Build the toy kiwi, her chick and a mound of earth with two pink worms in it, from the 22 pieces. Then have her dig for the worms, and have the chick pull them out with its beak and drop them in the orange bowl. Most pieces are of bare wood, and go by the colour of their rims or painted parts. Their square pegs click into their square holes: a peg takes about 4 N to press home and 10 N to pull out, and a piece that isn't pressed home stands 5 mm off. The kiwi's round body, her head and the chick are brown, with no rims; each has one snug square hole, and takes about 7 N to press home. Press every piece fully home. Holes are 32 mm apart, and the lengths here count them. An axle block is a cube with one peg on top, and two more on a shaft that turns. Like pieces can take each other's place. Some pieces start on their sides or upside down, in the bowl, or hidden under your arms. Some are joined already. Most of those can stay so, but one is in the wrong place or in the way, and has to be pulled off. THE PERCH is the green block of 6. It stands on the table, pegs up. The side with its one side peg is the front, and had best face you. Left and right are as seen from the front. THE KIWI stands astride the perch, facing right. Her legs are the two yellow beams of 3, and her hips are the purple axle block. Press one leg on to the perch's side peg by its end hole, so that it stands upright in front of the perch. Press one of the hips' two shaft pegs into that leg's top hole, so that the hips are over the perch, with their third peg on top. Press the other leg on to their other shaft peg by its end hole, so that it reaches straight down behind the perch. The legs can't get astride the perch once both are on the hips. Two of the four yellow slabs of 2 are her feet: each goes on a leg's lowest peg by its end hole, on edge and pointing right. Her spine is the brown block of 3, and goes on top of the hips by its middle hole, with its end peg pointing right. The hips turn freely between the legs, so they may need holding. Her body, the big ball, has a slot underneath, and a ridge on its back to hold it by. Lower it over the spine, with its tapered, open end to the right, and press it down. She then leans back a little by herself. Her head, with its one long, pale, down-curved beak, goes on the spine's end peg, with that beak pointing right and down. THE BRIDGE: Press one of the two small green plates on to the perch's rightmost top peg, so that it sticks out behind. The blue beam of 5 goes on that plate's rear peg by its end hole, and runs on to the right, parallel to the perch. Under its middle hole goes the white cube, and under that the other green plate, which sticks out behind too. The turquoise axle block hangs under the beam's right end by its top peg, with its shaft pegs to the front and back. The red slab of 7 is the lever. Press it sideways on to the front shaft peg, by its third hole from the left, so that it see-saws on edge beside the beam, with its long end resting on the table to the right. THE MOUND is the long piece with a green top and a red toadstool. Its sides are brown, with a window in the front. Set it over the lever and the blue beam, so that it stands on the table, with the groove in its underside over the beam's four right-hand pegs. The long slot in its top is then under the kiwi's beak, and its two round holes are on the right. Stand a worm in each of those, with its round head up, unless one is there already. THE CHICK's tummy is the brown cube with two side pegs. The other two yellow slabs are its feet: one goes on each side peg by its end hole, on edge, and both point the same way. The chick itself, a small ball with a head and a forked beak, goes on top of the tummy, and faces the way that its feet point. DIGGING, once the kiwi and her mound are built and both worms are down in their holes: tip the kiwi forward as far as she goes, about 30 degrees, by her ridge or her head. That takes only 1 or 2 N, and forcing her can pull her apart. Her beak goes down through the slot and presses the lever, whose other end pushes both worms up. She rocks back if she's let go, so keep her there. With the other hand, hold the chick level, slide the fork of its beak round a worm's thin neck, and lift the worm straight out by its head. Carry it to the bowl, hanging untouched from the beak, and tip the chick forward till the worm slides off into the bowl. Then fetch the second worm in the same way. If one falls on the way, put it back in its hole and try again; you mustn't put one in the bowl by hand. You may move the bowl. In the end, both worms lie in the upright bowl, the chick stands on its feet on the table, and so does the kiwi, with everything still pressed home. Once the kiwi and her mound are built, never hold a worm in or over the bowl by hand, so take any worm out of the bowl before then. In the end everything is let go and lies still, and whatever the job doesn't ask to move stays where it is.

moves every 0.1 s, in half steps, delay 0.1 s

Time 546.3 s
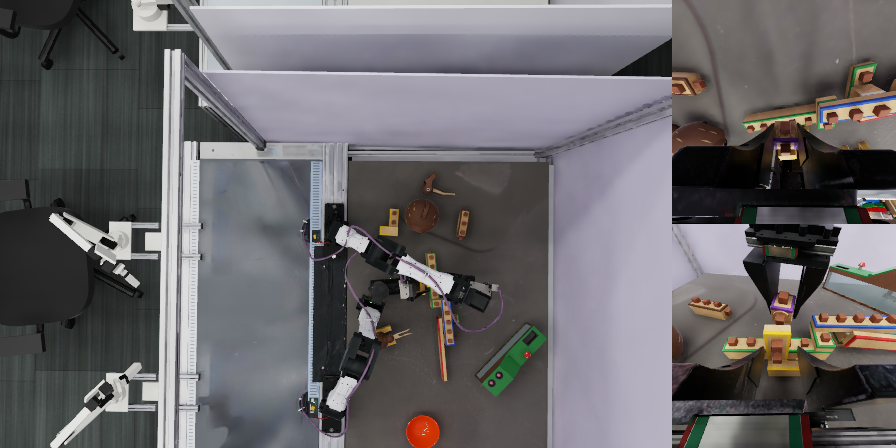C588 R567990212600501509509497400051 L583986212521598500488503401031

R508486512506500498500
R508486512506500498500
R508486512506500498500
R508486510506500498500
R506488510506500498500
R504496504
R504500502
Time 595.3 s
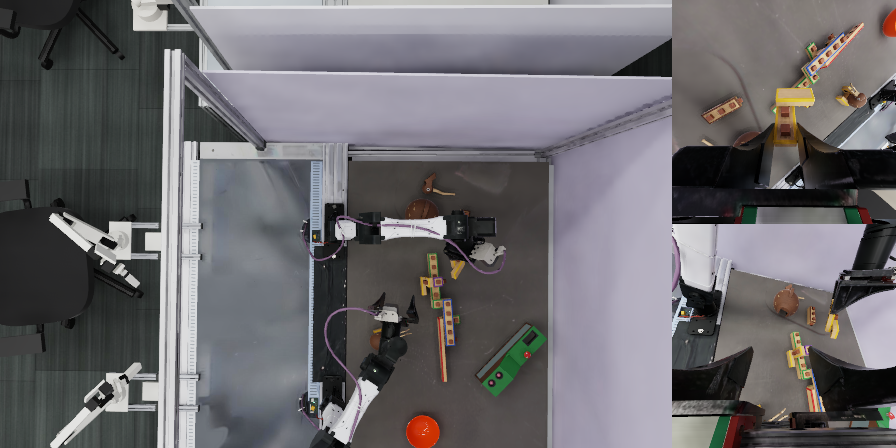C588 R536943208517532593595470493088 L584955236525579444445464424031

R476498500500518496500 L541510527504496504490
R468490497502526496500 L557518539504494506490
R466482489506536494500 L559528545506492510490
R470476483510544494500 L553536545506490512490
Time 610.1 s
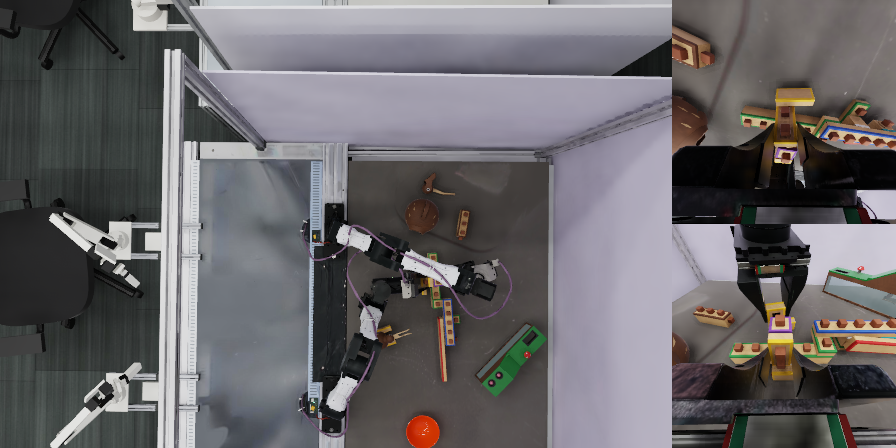C588 R569987213600500508508500400031 L586986218519598505529500404031

L498498494
L500498494
L500498492
L500498494
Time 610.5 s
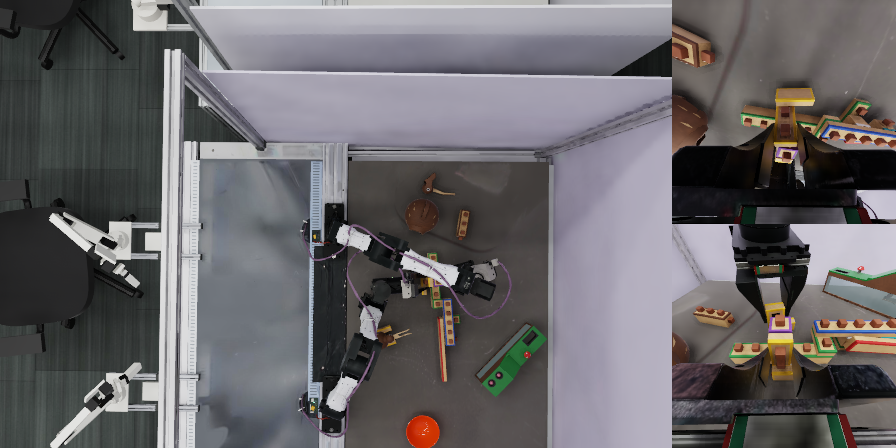C588 R569987213600500508508500400031 L585986218519598505529499404031

L500500494
L500500496
L500500496
L498500496
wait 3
L500500496
hold
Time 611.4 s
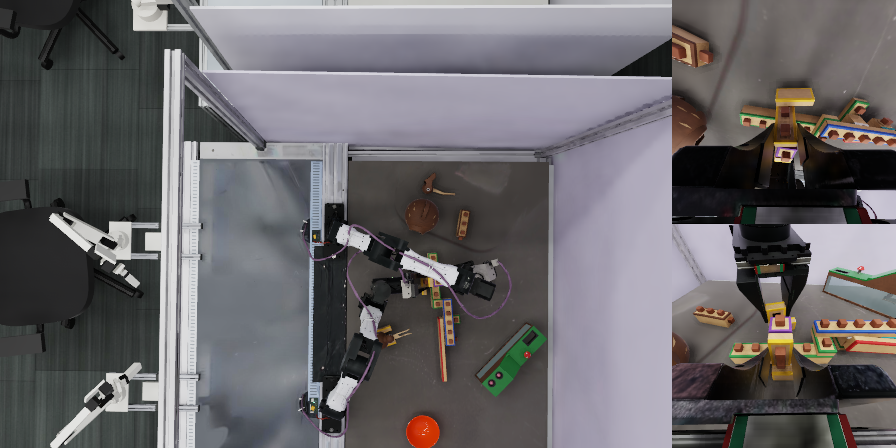C588 R569987213600500508508500400031 L585986218519598504529498404031

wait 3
L500502496500500498490
L498504496498500496490
L498504494
L498504492
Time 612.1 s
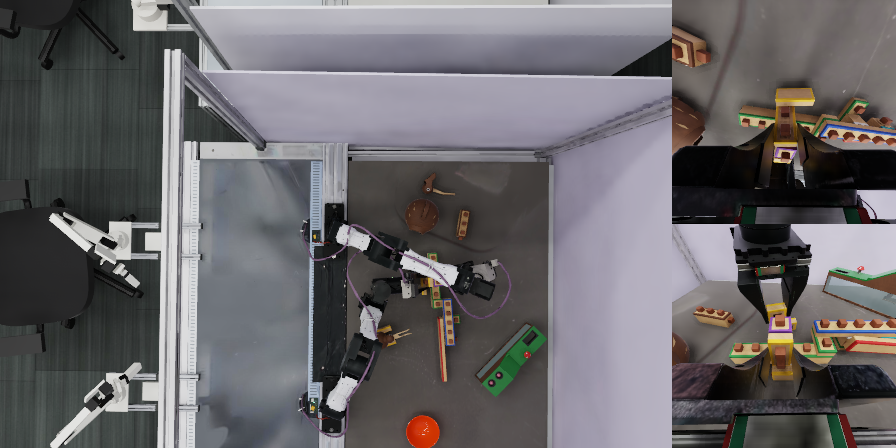C588 R569987213600500508508500400031 L585987217520598503529498404031

L502502488
L500506488
L498508486
L496508484
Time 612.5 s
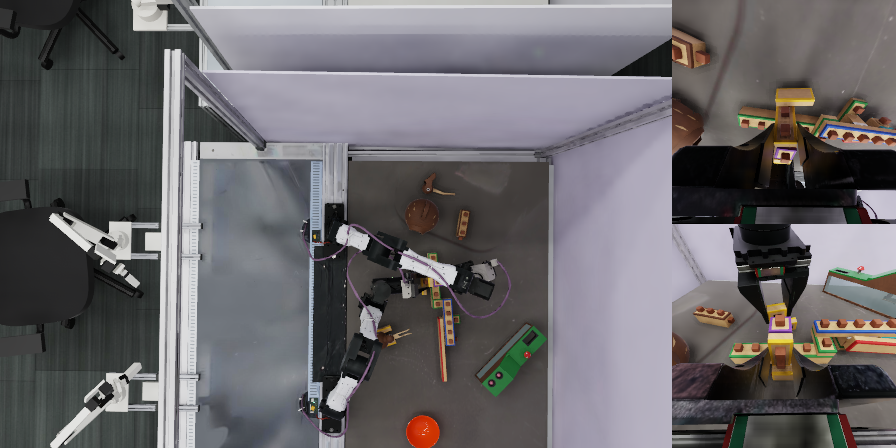C588 R569987213600500508508500400031 L586987217521598503529497404031

L496510484
L496510484
L496510486
L496510490
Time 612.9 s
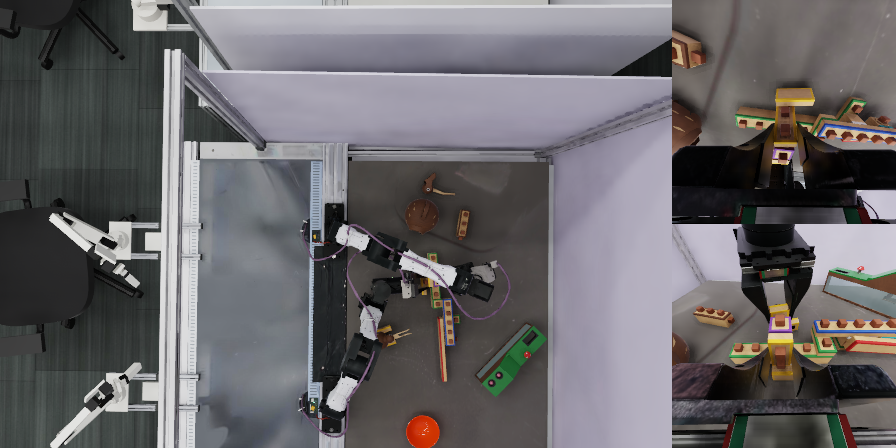C588 R569987213600500508508500400031 L585987216521598502528496404031

L496510492
L496510492
L496510492
L498508492
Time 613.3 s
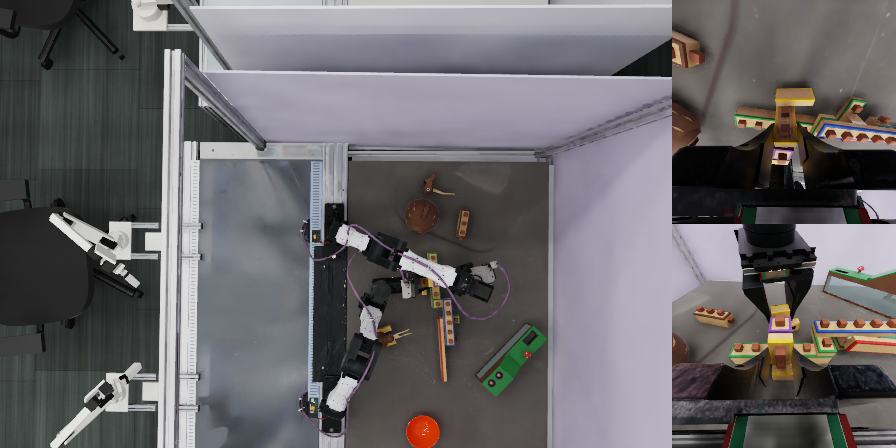C588 R569987213600500508508500400031 L585987216521598502528496404031

L498508492
L498508492
L496508492
L498508492
L498508492
L498508494
L498508494
L498508494
L498508494
L498508492
L498508494
L498508494
L496508494
L496508494
L496508494
L498508492
L498508494
L498508494
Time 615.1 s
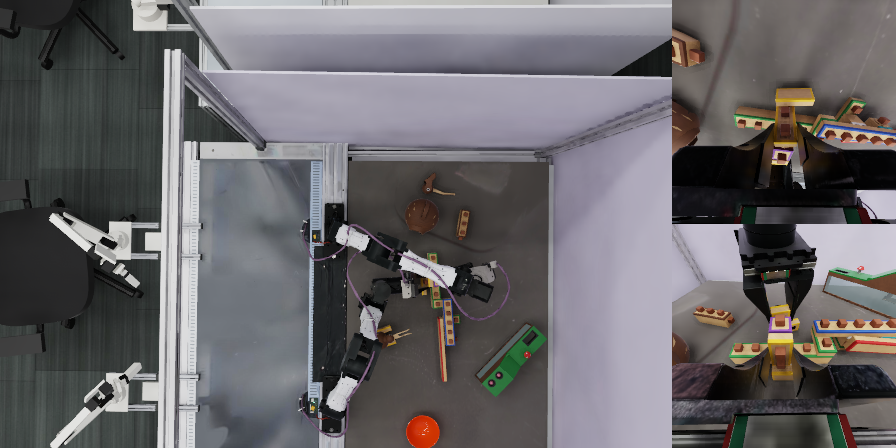C588 R569987213600500508508500400031 L585987216522598503529497404031

L498508494
L498508494
L498508494
L498508494
L498506494
L498506496
L498506496
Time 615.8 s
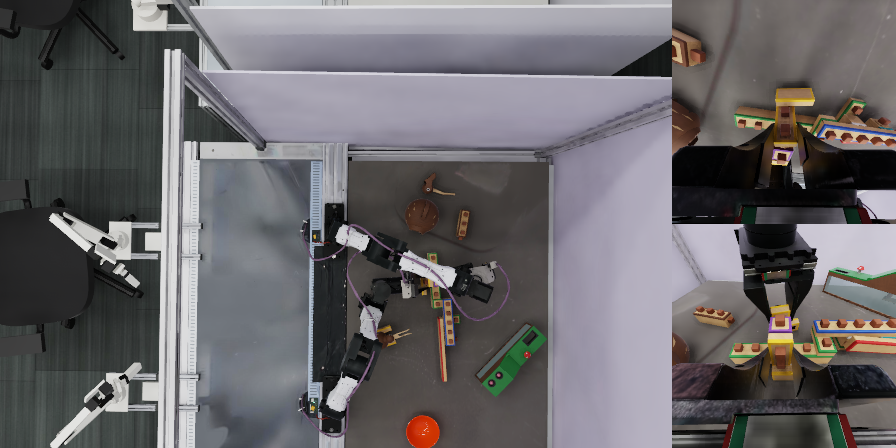C588 R569987213600500508508500400031 L585987216522597504529497404031

R500492504502498500490 L490510492500502504490
R502484508504498498490 L482514488498502508490
R502482510506496498490 L478514486498506510490
R504478512508496496490 L476514486496508514490
R504476514508494496490 L474514485496510518490
R504474516508494496490 L472516483496514522490
R504474516510494496490 L472516483494518526490
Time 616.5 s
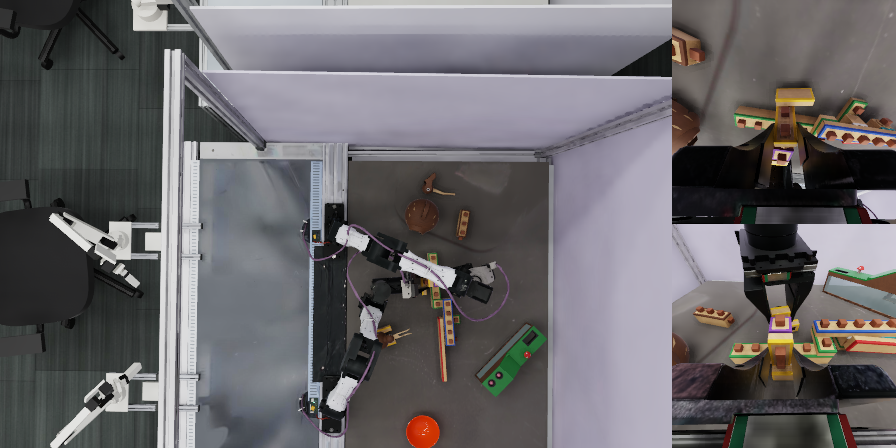C588 R569987213600500508508500400031 L585988215522598504529498404031

R504474516510494496490 L472516483495520528490
R504476514508494496490 L470514485495522530490
R504476512508496496490 L468512485493522530490
R506480510506496498490 L466512487493522532490
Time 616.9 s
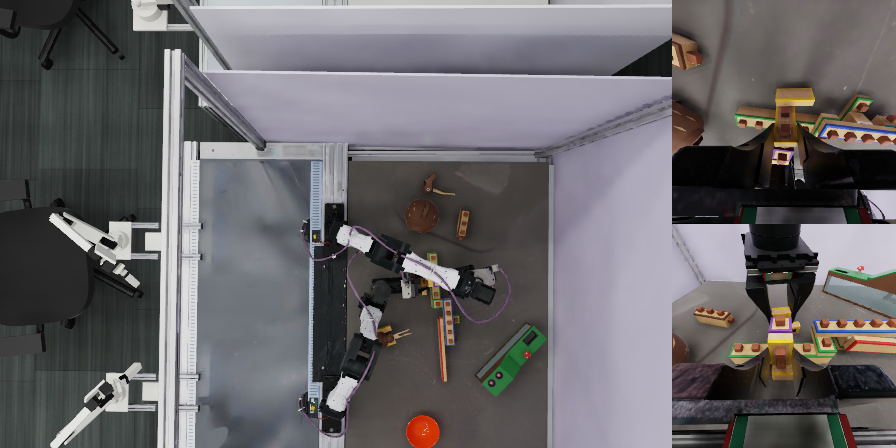C588 R569987213600500508508500400031 L585988215516599504523500403031

R506482508506498498490 L464510489493520532490
R508484506 L464508491493520532490
R508486504504498498490 L462508495493518532490
R508488502502500498490 L460506497493516532490
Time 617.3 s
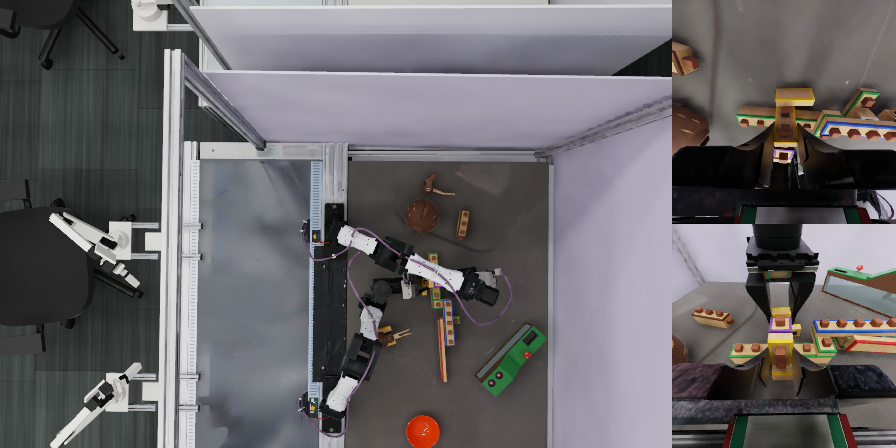C588 R569987213600500507507500400031 L585988214511599504516502401031

R508490500 L458504499493516532490
R508494500500500500490 L458504501495514532490
R508496496498502500490 L456502503495512532490
R512494494 L444502503493510534490
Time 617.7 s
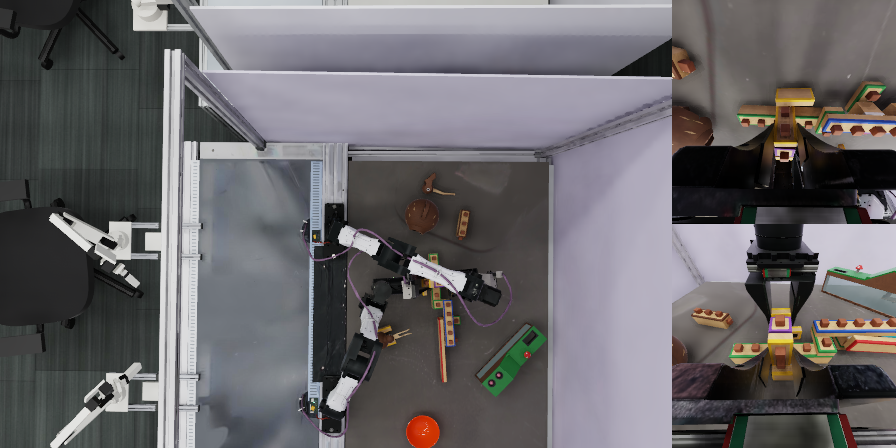C588 R569987213600500507507500400031 L584988214507600503510502401031

R518492492500504500490 L430500503489508538490
R522492488 L416500504487506542490
R526490486500506498490 L400498504487504548490
R526490486 L404496506497504546490
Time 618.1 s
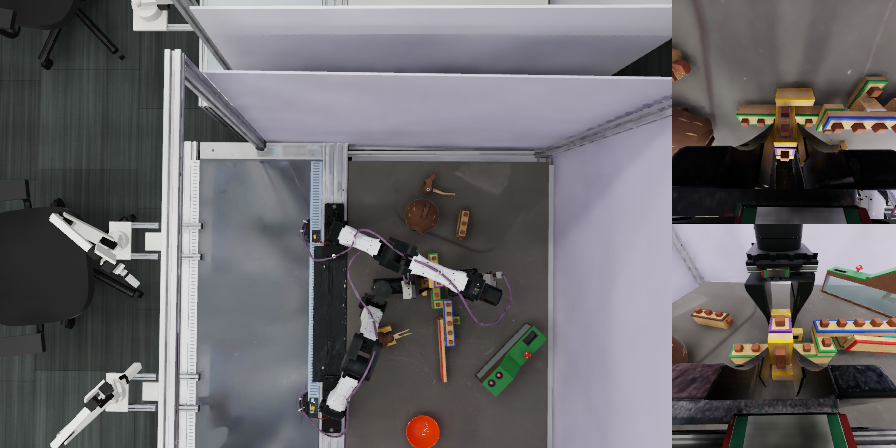C588 R569987213600500507507500400031 L584988214504600500509500400031

R526490486 L404496508505506546490
R526490486502506498490 L404496508511506546490
R526490486502506498490 L406496510517506546490
R526490486502506498490 L408496510515506546490
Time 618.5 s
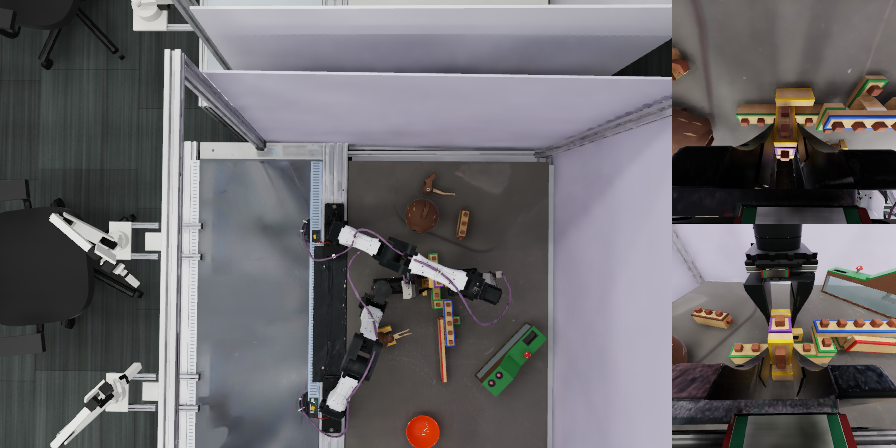C588 R569987213600500507507500400031 L583988214504600500508500400031

R526490486502506498490 L412496510513504544490
R526490486502506498490 L410496508503504542490
R526490486502506498490 L410496508495502542490
R520492490500504500490 L428498505495502534490
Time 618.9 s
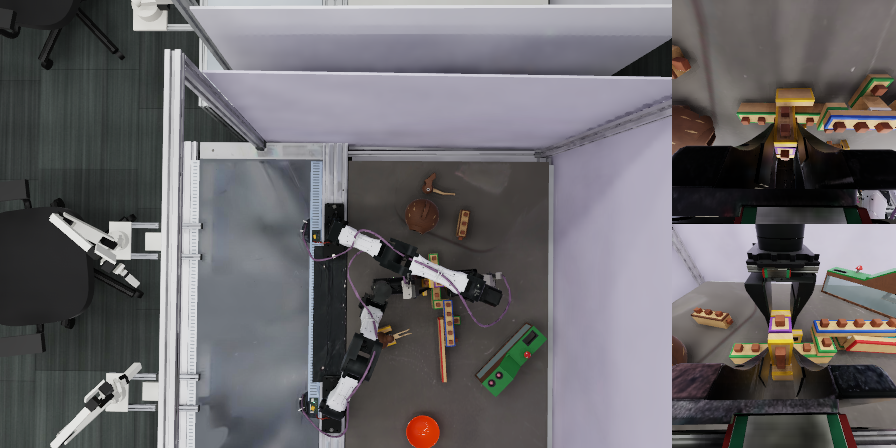C588 R569987213600500507507500400031 L583988214502600502508502400031

R514494494 L444500505497502528490
R510494496500502500490 L454502505496502524490
R508496498 L460502505496502520490
R506496498 L468502505496502518490
R504496500498500500490 L474502504496502514490
R502498502 L480502504496502512490
R500498502 L486502504496500510490
R498498504 L492502502496500506490
R496500506498498500490 L496502502496500504490
R494500506 L498502504496500504490
R496500506 L496502504496500504490
R496500504 L496502504496500504490
L496502504496500504490
R498500504 L496502504496500504490
L496502504496500504490
L496502504496500504490
R498500504 L496502504
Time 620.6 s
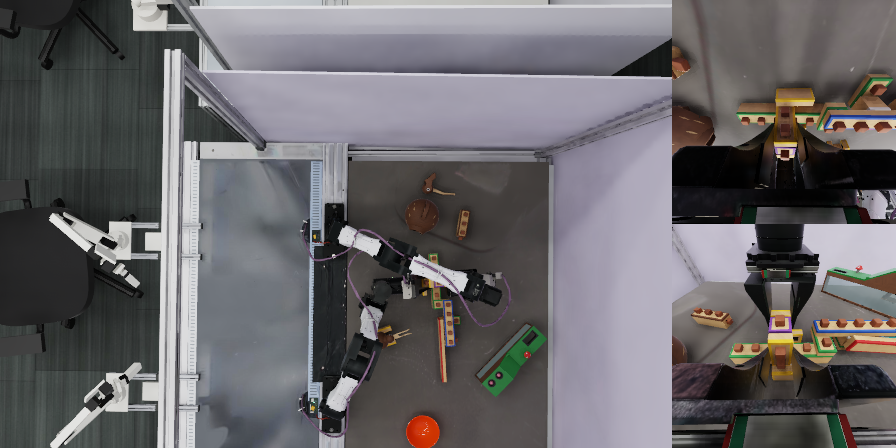C588 R569987213600500507507500400031 L583988214503600501508501400031

R498500504 L496502502
L496502502
L498502502
R500498500498500500522 L498500502500500502537
R500498500500500500522 L500500500500500500537
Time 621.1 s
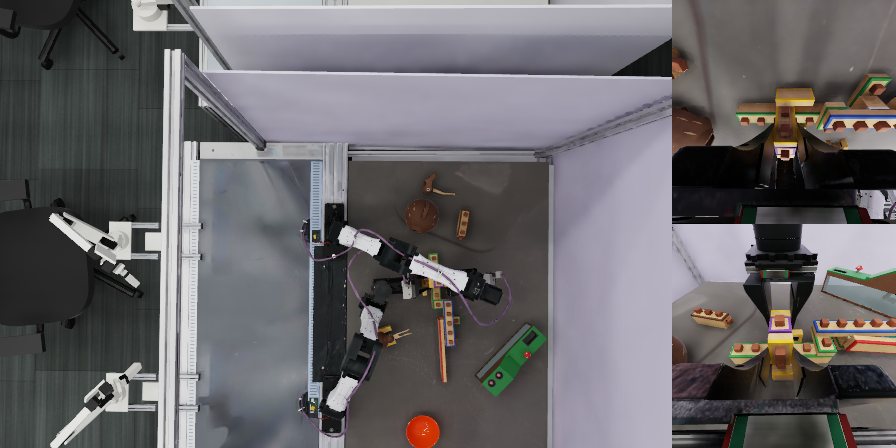C588 R569987213600500507507500400031 L583988214502600500508500400031

R500498500500500500521 L500500500500500500534
L502500504
L504498508
L504498508506500498500
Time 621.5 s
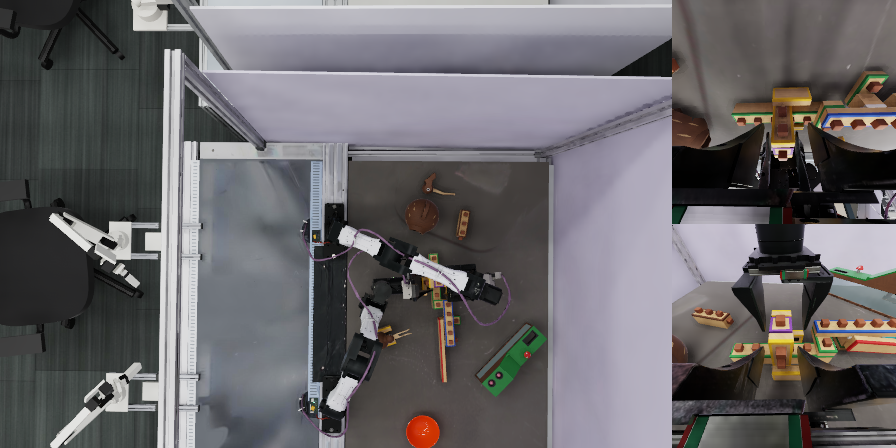C588 R569987213600500507507500400052 L582989213501600497508497400067

R502498500 L504498510506500498500
R506496500 L502498510506500498500
R512494500 L504498510506500498500
R516492502 L504498510506500498500
R518490504 L504496510506500498500
R520486504 L504496510506500498500
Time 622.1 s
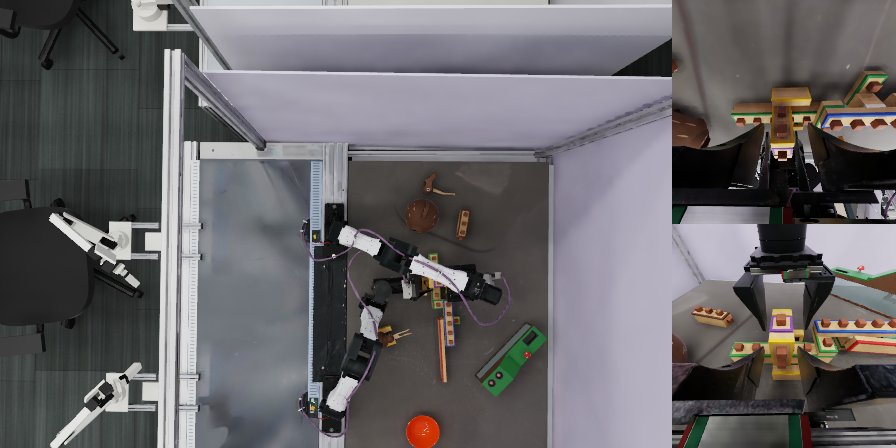C588 R570988213600500508508499400052 L582989213501600497508497400067

R524484504 L504496510508500498500
R524482506 L504496510508500498500
R518484506 L504496510508500498500
R514486506 L504496510508500498500
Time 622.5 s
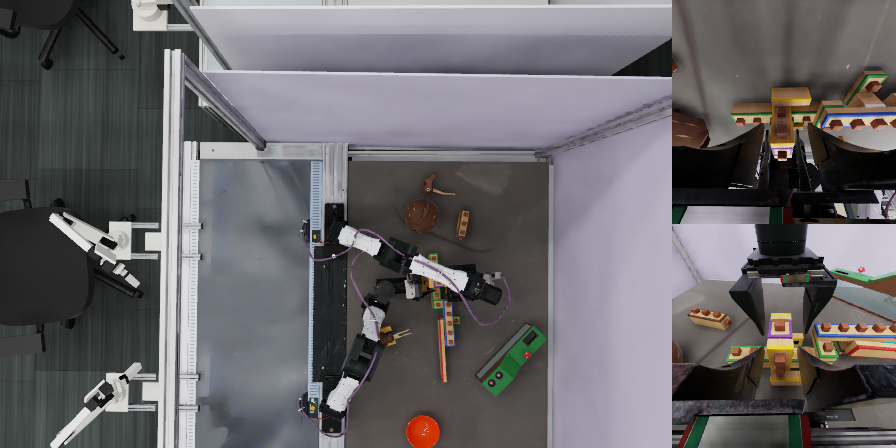C588 R572987213600500507507499400052 L582989212501600497508497400067

R508488506 L504496512508500498500
R506488506 L504496510506500498500
R508486506 L504496508506500498500
R508486506 L504496508506500498500
R508486506 L504496508506500498500
R506486504 L504496508506500498500
R508486504 L504496508506500498500
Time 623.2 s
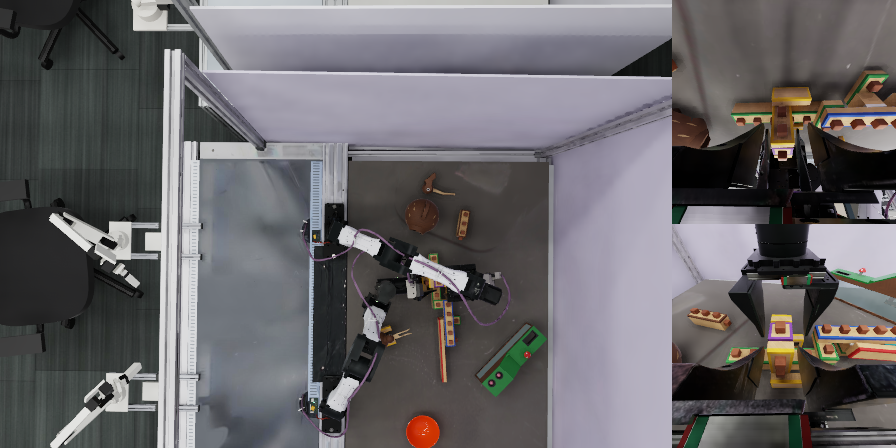C588 R573987213600500508508498400052 L582989213501600497508497400067

R506488504 L504496508
R506490502 L504498504
R506490502
R504490502
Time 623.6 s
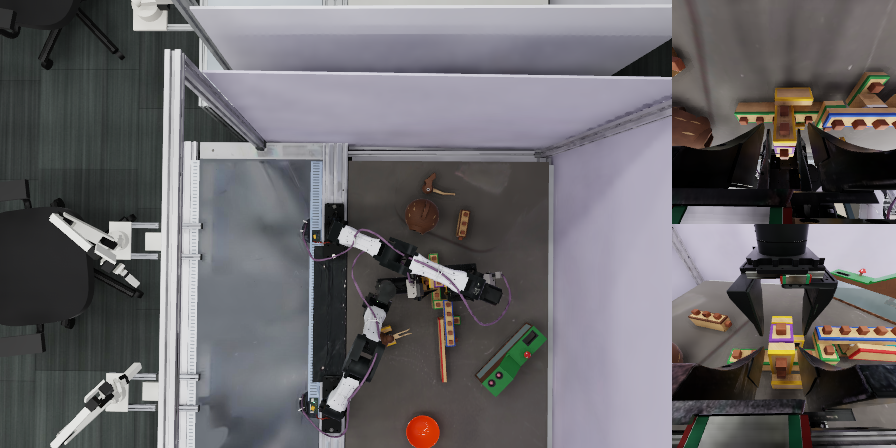C588 R573987213600500508508499400052 L582988213502600499508499400067

R504490502
R504490502
R504490502
R504490502
R504490502
R504492502
R502494500
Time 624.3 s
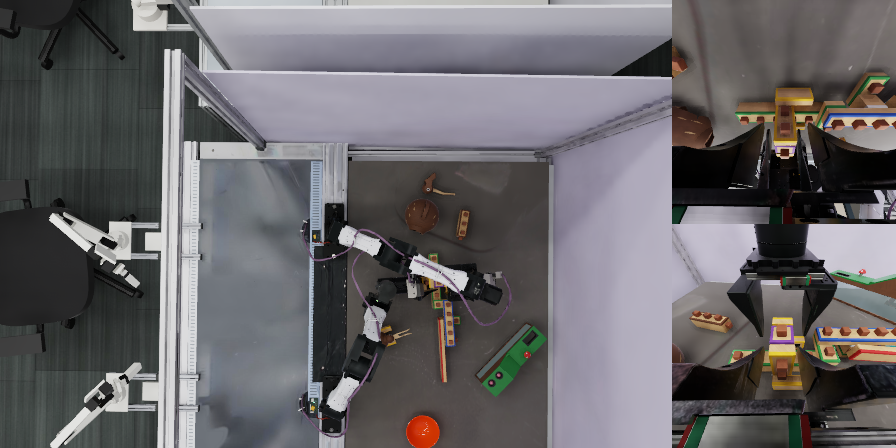C588 R573986213600500508508499400052 L583988214502600500508499400067

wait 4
R502496498
R506496498
R508494498502502500500
R508492498
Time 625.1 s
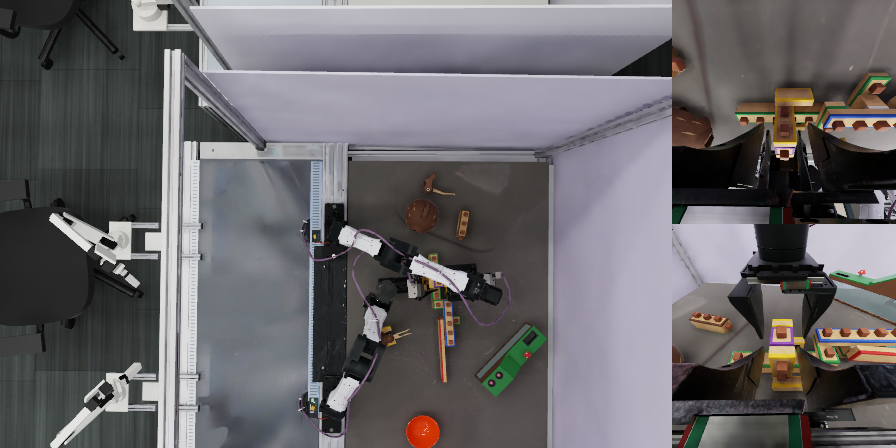C588 R574986213600500507507499400052 L583988214501600500508500400067

R506492500
R502494500
R502494500
R500494500
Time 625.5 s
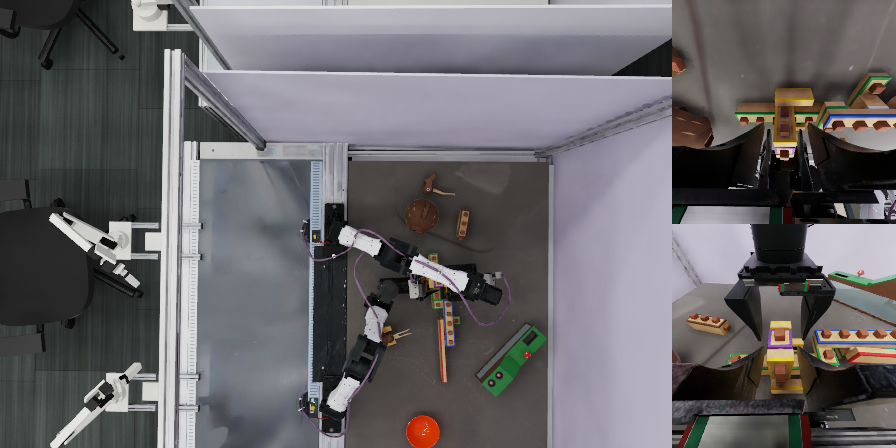C588 R575986213600500506506499400052 L583988214501600500508500400067

R502494500
R500494502
R500494502
R500494502
R500494502
R500494502
R500494502
R500494502
R500494500
R500494500
R500496500
R500496500
R500496500
R500496500
R500496500
R500496500
R500496500
R500496500
R500496500
R500496500
R500496500
R500496500500500498460
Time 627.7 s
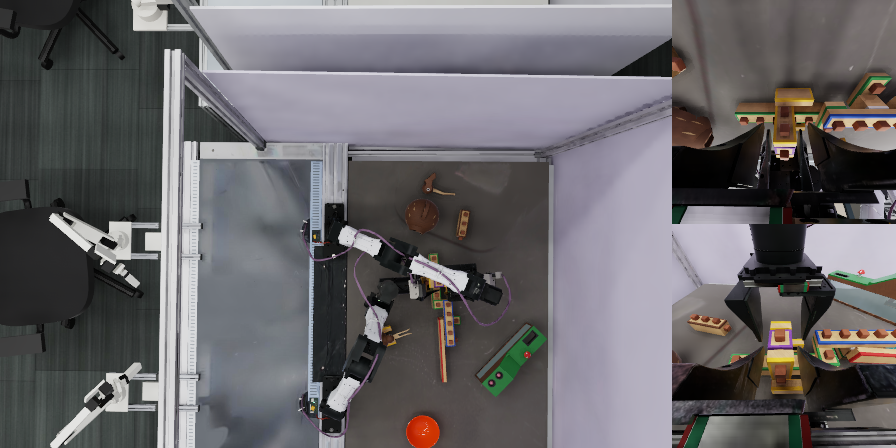C588 R575986213600500506506500400052 L583988214501600500508500400067

R500496500500500498460
R500496500500500498460
R500496500500500498470
R500496500500500498470
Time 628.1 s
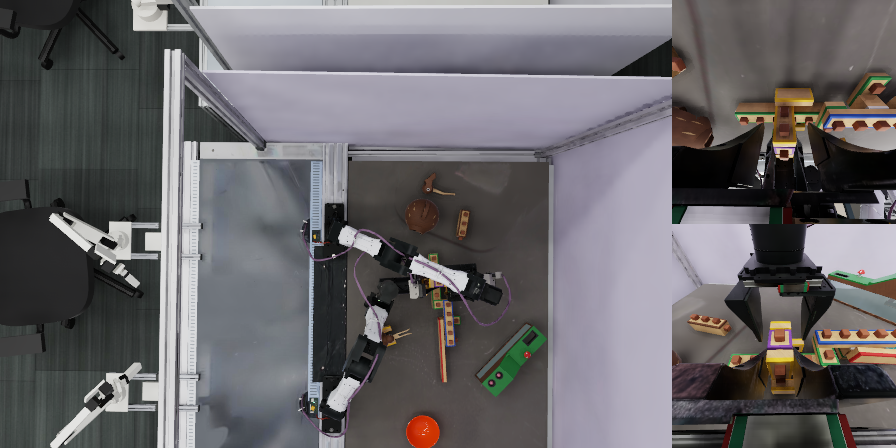C588 R575986213600500507507500400031 L583988214501600500508500400067

R500496500500500498470
R500496500
hold
R500496500
hold
R500496500
